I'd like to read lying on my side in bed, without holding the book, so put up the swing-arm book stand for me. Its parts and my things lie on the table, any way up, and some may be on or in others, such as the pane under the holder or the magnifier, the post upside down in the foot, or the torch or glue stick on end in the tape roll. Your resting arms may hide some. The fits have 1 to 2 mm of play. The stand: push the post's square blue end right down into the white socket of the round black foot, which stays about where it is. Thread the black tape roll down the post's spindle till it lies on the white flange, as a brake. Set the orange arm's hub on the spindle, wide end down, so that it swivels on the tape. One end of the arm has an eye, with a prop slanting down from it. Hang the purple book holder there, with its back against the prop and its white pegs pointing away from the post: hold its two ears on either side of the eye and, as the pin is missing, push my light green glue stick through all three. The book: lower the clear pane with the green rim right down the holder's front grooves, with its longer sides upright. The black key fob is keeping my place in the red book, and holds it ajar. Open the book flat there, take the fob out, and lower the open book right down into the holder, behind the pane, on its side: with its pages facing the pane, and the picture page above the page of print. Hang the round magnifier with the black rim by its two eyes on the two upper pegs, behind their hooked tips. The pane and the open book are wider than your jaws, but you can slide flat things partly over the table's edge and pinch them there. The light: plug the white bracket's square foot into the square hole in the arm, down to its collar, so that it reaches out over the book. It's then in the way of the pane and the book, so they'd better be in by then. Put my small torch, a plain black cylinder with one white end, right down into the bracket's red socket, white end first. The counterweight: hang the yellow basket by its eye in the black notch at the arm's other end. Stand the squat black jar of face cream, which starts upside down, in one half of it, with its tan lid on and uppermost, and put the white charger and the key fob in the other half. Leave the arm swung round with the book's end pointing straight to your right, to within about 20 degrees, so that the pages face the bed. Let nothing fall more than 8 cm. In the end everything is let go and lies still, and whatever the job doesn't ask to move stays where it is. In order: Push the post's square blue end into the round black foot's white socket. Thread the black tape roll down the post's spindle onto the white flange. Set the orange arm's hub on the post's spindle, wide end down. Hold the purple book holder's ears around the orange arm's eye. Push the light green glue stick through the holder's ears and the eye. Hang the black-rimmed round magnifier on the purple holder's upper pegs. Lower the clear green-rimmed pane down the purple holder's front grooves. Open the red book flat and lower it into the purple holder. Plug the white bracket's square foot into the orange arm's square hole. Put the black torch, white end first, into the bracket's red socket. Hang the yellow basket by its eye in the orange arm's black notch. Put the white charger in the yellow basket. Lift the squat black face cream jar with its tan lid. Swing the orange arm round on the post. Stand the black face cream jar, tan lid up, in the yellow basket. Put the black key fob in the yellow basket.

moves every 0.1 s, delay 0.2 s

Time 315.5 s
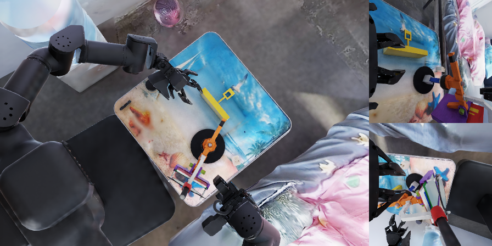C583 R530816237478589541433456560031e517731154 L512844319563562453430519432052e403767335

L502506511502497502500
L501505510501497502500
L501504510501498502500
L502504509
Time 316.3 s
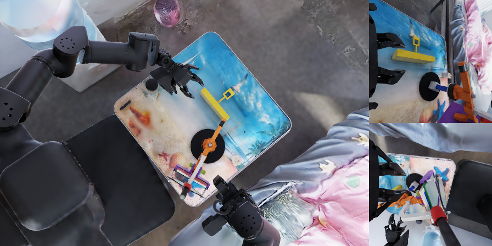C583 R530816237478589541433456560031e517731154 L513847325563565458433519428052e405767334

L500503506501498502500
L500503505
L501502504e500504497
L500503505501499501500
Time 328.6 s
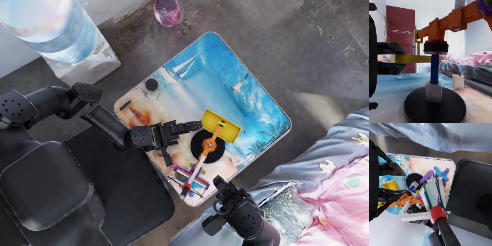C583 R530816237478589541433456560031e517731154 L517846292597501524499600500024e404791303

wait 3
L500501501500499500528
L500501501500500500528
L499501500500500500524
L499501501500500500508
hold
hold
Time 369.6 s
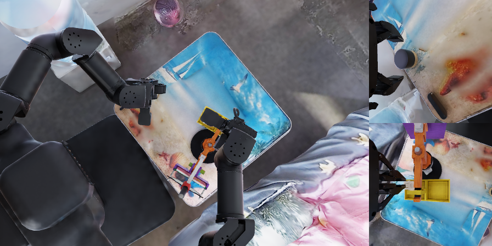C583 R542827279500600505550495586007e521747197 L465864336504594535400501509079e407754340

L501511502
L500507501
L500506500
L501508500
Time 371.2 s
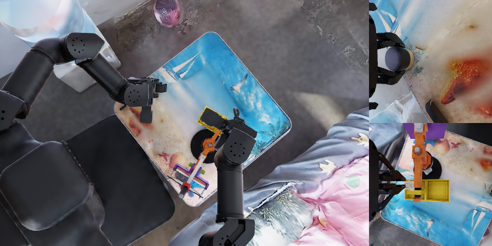C583 R542827279500600505550495586007e521747197 L465870338504594535400501509053e408757338

L501487500
L501485500
L501487500
L501493500
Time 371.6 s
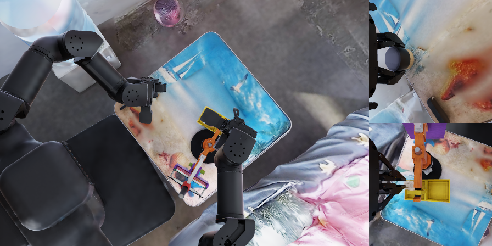C583 R542827279500600505550495586007e521747197 L465866338503594535400500508053e408755340

L501498500
hold
hold
R493500499498501500500
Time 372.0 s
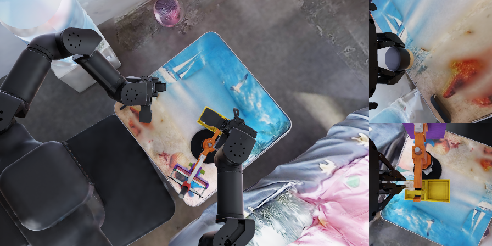C583 R542827279500600505550495586007e521747197 L465864338504594535400501509053e407754340

R487501499496502500500
R483501502497501500493
R485501503498501501493
R490501502498499501500
R493501503
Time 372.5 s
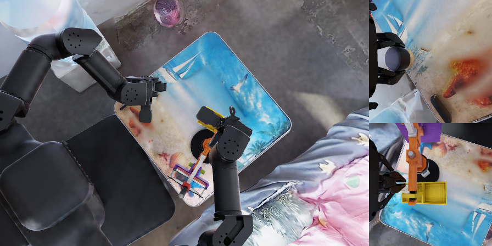C583 R536827279499600501553500585000e521747199 L465864338504594535400501509053e407754340

R495501503500496500500
R497500503500494499500
R498500503500492499500
R497500504500491500500
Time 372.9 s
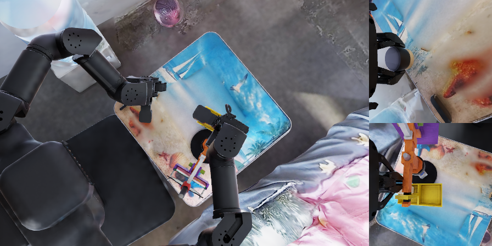C583 R535827279499600500548500587000e521747200 L465864338504594535400501509053e407754340

R496500504500490500500
R496500504500489500500
R495500505500488500500
R495501505500488500500
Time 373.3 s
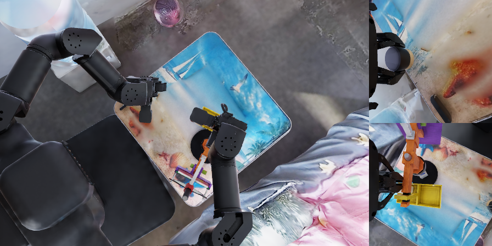C583 R534827281500600500536500593000e521746200 L465864338504594535400501509053e407754340

R494501505500487500500
R494501505500486500500
R493500504500486500500
R493500504500486500500
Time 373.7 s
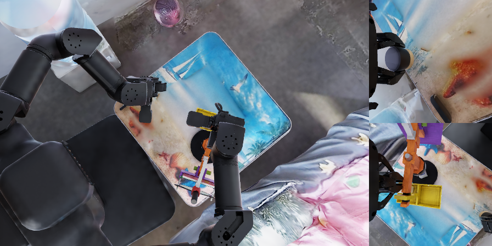C583 R532827282499600500518500598000e521745202 L465864338504594535400501509053e407754340

R493501504500486500500
R493501504500485500500
R493501503500485500500
R493501503500486500500
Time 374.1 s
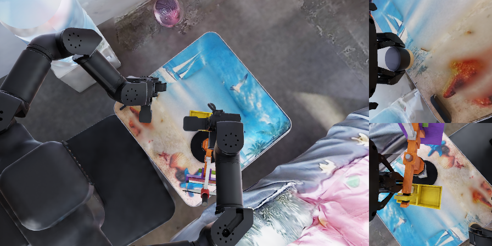C583 R529827284499600500498500600000e521744204 L465864338504594535400501509053e407754340

R493501502500486500500
R492501502500486500500
R492501501500486500500
R492501501500486500500
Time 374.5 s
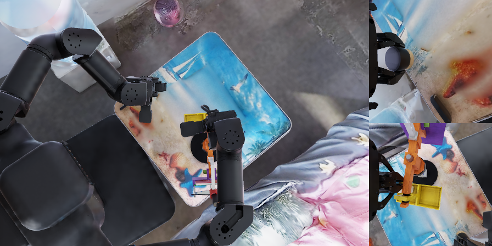C583 R527827284499600500478500597000e520743206 L465864338504594535400501509053e407754340

R493501501499487500500
R493500500499487500500
R494500500500488500500e498502504
R494501500500489500500e498503503
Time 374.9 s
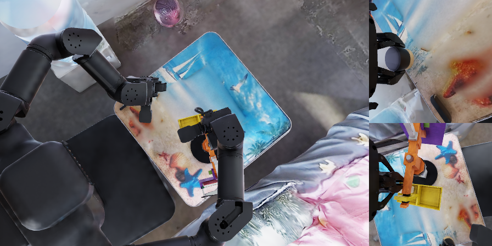C583 R524827285499600500457500590000e520742209 L465864338504594535400501509053e407754340

R494502500500491500500
R493502500500490500500
R493502499500491500500
R495501499500493500500
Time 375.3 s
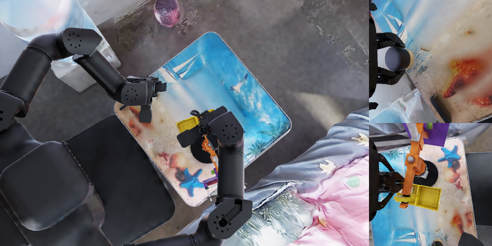C583 R522827285500600500447500585000e520742210 L465864338504594535400501509053e407754340

R496501499500494500500
R496501500499494500500
R499501502499496501500
R503501504
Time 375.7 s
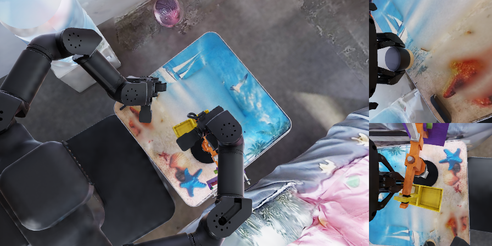C583 R521827284500600500439500579000e519742212 L465864338504594535400501509053e407754340

R504501503
R502501502
hold
hold
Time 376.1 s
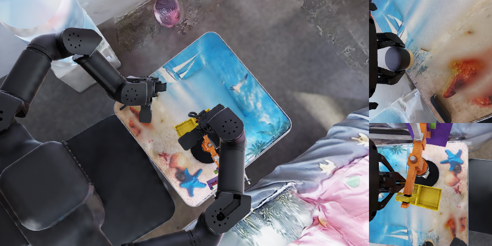C583 R522827285499600500439500579000e519741213 L465864338504594535400501509053e407754340

hold
hold
hold
hold
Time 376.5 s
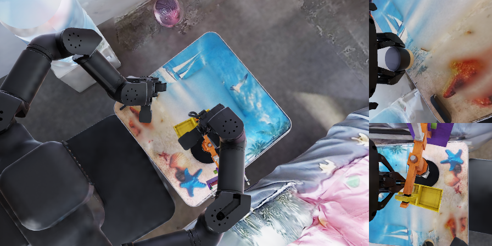C583 R522827286499600500438500579000e519742214 L465864338504594535400501509053e407754340

hold
hold
hold
hold
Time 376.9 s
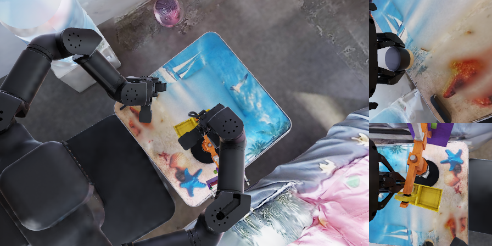C583 R522827286499600500438500579000e519742214 L465864338504594535400501509053e407754340

hold
hold
hold
hold
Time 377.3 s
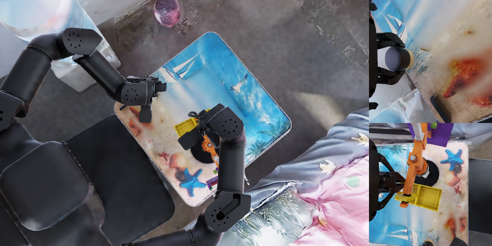C583 R522827286499600500438500579000e519742214 L465864338504594535400501509053e407754340

hold
hold
hold
hold
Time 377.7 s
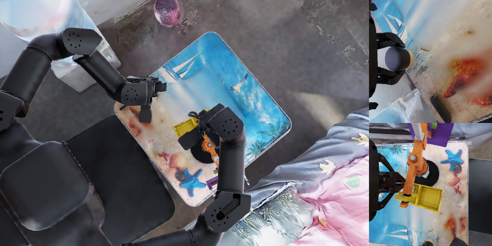C583 R522827286499600500438500579000e519742214 L465864338504594535400501509053e407754340

hold
hold
hold
hold
hold
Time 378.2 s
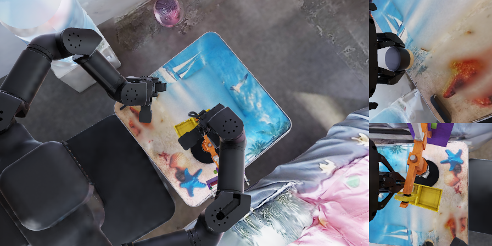C583 R522827286499600500438500579000e519742214 L465864338504594535400501509053e407754340

hold
hold
hold
hold
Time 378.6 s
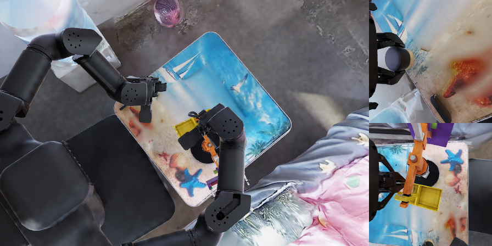C583 R522827286499600500438500579000e519742214 L465864338504594535400501509053e407754340

hold
hold
hold
hold
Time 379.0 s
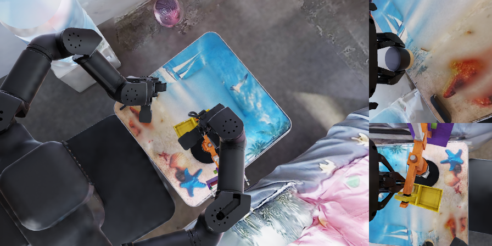C583 R522827286499600500438500579000e519742213 L465864338504594535400501509053e407754340

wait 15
R498500499
R496500498
R495500497
R494500497
R493500497
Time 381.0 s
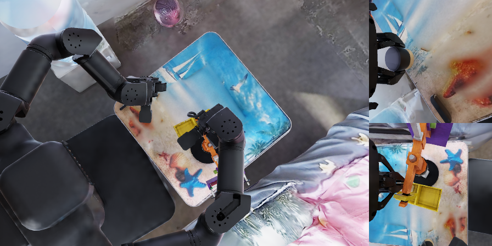C583 R521827285500600500438500579000e519742213 L465864338504594535400501509053e407754340

R493500497
R493500498
R493500498
R497499501
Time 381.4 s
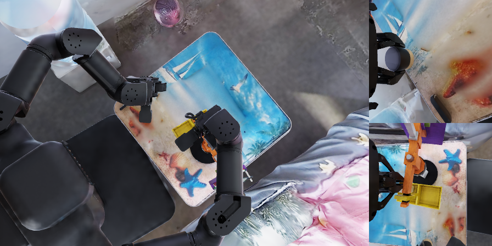C583 R519827284500600500438500579000e519742212 L465864338504594535400501509053e407754340

R501498503
R502498504
R502498502
R500498501
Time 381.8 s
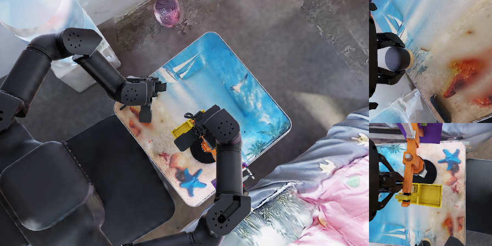C583 R519827285499600499438500579000e519742212 L465864338504594535400501509053e407754340

R500498501
R500498501
hold
hold
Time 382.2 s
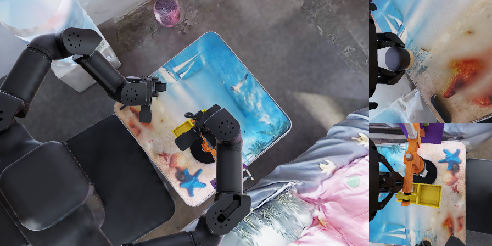C583 R519827285499600499438500579000e519742212 L465864338504594535400501509053e407754340

hold
hold
hold
hold
hold
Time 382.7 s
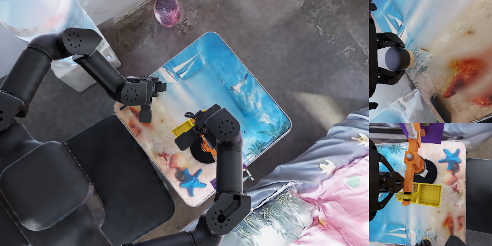C583 R519826285499600499438500579000e519741212 L465864338504594535400501509053e406753341

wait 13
R501496501 L501495496496500499490
R502491502 L503491492491500498490
R503489502 L506487492490500496490
R503491502 L506488494492500496490
R501489501501500500514 L504490494493499497490
R499487500502500500507 L505490494492499497490
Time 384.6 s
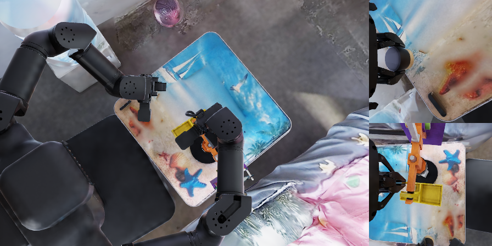C583 R520823286499600499438500579000e520740212 L466861334507597523401505509053e402751343

R498485500503500501505 L506489494492500497490
R498485500 L506488495492500497490
R499488500 L505491495494499497490
R497489500503499501513 L504491496495499497490
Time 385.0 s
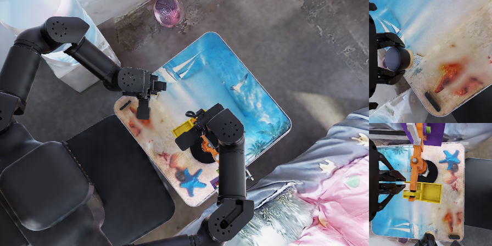C583 R519817285498600502439497579005e521738209 L467857331510599511401509508053e398749345

R495488498505499502513 L503491494493500497490
R495486498506500503509 L504491495493500497490
R494486498506500503500 L505490496494499497490
R493486498505500502500 L505490495493499497490
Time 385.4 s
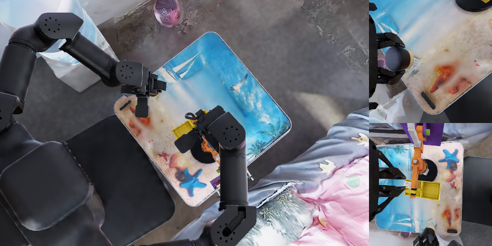C583 R518812285496600508438491578017e522736205 L468855328513599503401513506053e395748347

R495491499503499501500 L504493497495500498490
R495491499504499502516 L504493498496500498490
R494489498506500503516 L504492497494499497490
R494487497506500503511 L505490497493499497490
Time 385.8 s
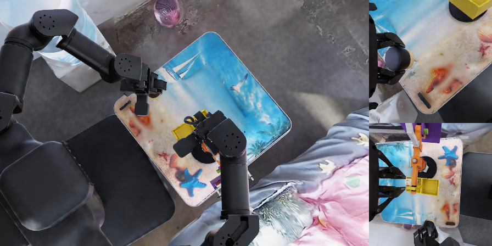C583 R515808285493599514438485577022e524735199 L469852326515599495401516505053e392747348

R493487498506499503500 L504490497494499497490
R493487498506500503500 L504491496494499497490
R495491498504500502500 L503493497495500498490
R494492497504500502519 L504493497495500498490
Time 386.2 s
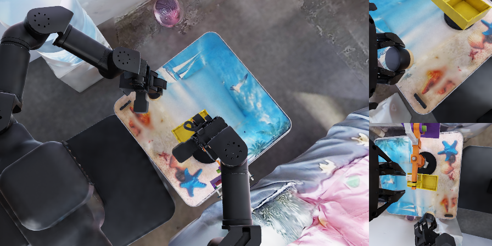C583 R513802284489597523439475575033e524734193 L470848323519597485402520503053e390746348

R492491497505499502519 L503492497494499498490
R492489496506499503513 L504491497493499498490
R492489496506500503500 L504492496493499497490
R492489496506500502500e499505482 L503492496494499497490
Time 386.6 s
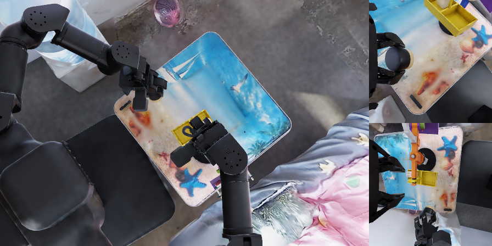C583 R510798283486595529439468573051e525734188 L471846321521595477402522501053e388745349

R493493497505500502500e499505488 L501495497496499499490
R492494497505500502522 L503494497495499498490
R492493496506500502522 L503493496493500498490
R490491495507499503515 L503492496493499498490
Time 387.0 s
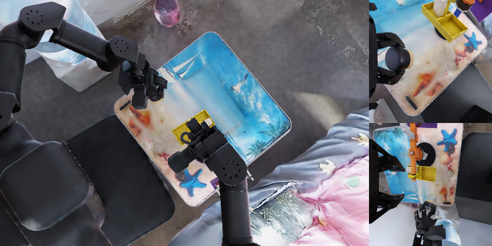C583 R508794282483592537441461570057e524734182 L472843319524592470403525499053e387745349

R490491495507499503500 L503492497494499497490
R490491495506500502500 L503492495493499497490
R493495496504500501500 L501495498495499498490
R491496496505499502505 L502495498496499498490
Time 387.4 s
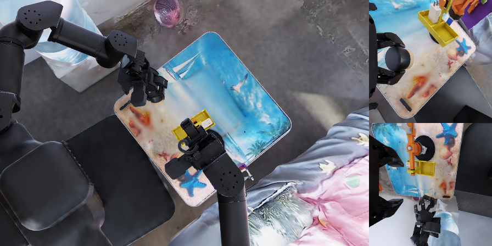C583 R504789280480586546442452565072e523734175 L473840316527588460404528495053e385745349

R489495496506499502505 L503493496494499498490
R488495494506500502500 L503491495493500498490
R487495494507500502500 L503492496493499498490
R487495494507499502500 L503492496493499498490e495506498
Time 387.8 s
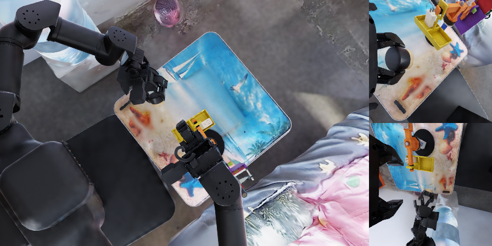C583 R500787279478582552443445561077e522734170 L474837314529584454405530493053e384746349

R491497495504499502500 L502495498495499498490
R491498496504500502500 L502494498495499498490
R488498496506500502500 L502493496494499498490
R485499495506499502500 L503492496493499497490
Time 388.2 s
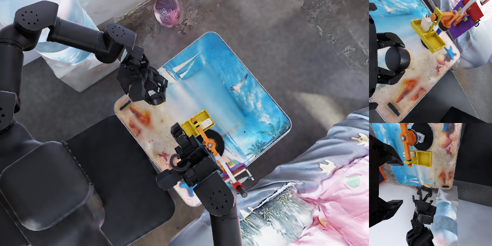C583 R496785278475577559444439556077e521734164 L474835312531579447405531490053e383748348

R485499494506499501500 L503492496493499497490
R485498494506500501500 L503492496493499498490
R489499495504500501500 L503494498496500499490
R495501498 L503493496494500498490
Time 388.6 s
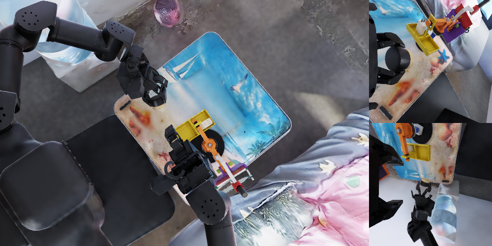C583 R490783276474570566445433549077e519734159 L475831310534572440407533486053e383749348

L504489492491499496490
L504489493490499496490
L503490494492499497490
L504490495492499498490
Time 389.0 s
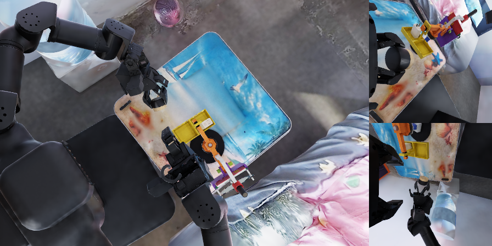C583 R489783275473570567445432549077e518734158 L477827307537563432408535482053e384751347

L504489492490500497490
L504489492490500497490
L503491494492499497490
L504490494492499497490
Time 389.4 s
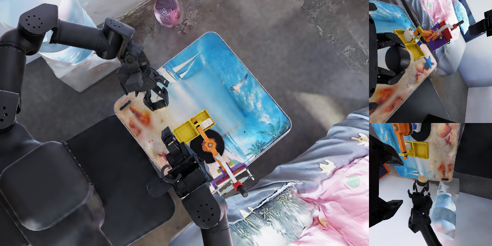C583 R489784275473570567445432549077e518734158 L478823304539553425409536478053e384753346

L504489493490499497490
L504488492490499497490
L503491494492499497490
L504490494492500497490
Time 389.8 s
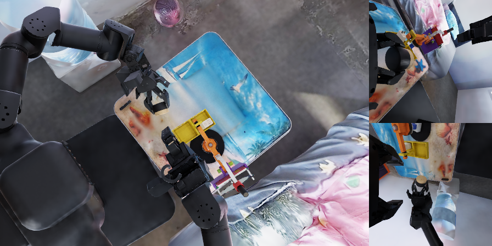C583 R489784275473570567445432549077e518735158 L479819301542541419411536472053e385756345

L504489493490500497490
L504488492490499497490e501514493
L503491494492499497490
L504489494491499497490
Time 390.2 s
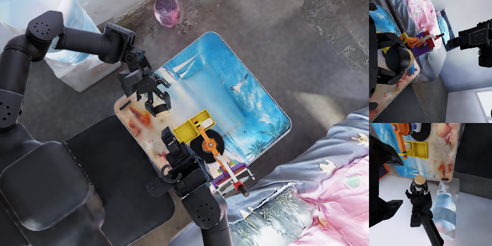C583 R489784275473570567445432549077e518735158 L481814297544528414413536467053e387760343

L504488493490499497490
L504489492490499496490
L503491494492500497490
L503491494492500497490
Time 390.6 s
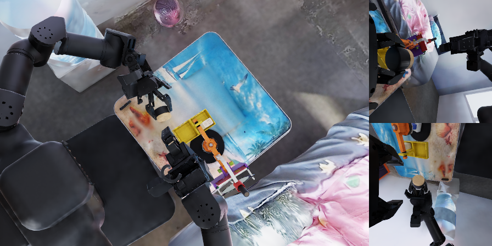C583 R489784275473570567445432549077e518735158 L482810294545515412415536462053e387764341

L504488494491499497490
L504489492490499497490
L503490494491499497490
L503491494491499497490
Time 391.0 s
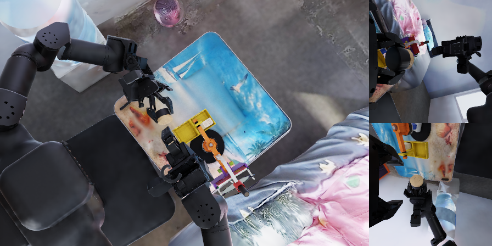C583 R489784275473570567445432549077e518735158 L483805291546502411416534458053e389767338

L503489494491499497490
L503489493491500497490
L503490494492500497490
L503491495492499497490
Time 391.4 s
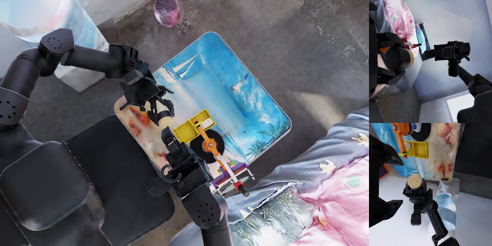C583 R489784275473570567445432549077e518735158 L484801288546489412417531453053e391771335

L503492495493499498490
L502493495494499498490
L502492496494500498490
L502493497494500498490
